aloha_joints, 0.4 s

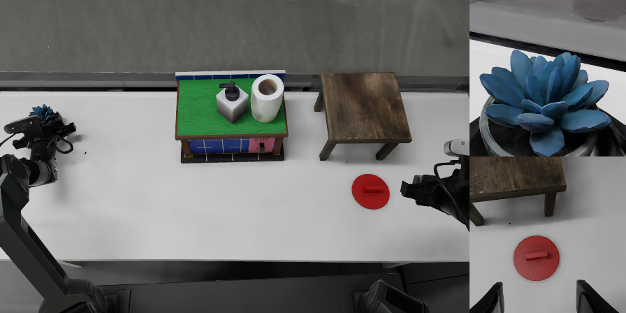R joints -31 46 -54 14 66 -22, 202 -358 283, 59 -10 -80, -17 -99 0, 45. L joints 26 135 -63 13 -48 -7, 501 532 35, 89 31 -34, 33 -94 0, 59. Camera 3 5 849, 42 -1 -91, -2 -100 0
[0.453, 2.360, -1.104, 0.220, -0.839, -0.123, 0.62, -0.545, 0.809, -0.942, 0.251, 1.157, -0.390, 0.46]

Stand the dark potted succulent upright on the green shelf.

[0.450, 2.350, -1.103, 0.220, -0.833, -0.123, 0.19, -0.545, 0.809, -0.942, 0.251, 1.157, -0.390, 0.47]
